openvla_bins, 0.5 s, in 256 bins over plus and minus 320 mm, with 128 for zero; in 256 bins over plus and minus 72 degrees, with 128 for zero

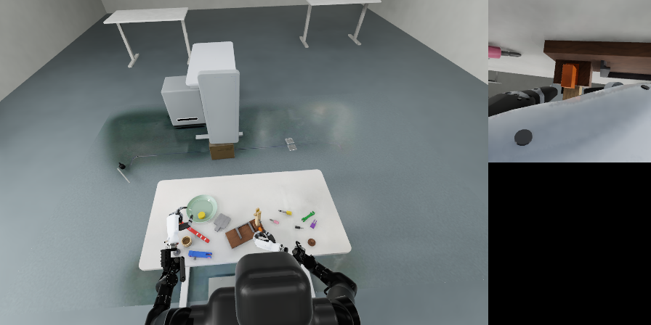R 98 401 1214, -15 -33 93, -96 27 -6, 26, tips -26 117 185, -32 168 206, -38 125 157, -59 130 148, -79 136 140. L -291 261 1101, 66 -48 58, -56 -83 -4, 43, tips 9 109 197, 11 185 203, 23 127 151, 45 133 146, 66 138 140. Camera 1238, -2 -65 -76

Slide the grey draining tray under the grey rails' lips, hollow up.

147 115 120 134 135 133 85 128 128 128 128 128 128 128 128 128 128 128 128 128 128 128 128 128 128 128 128 128 115 128 128 128 128 128 128 128 128 128 128 128 128 128 128 128
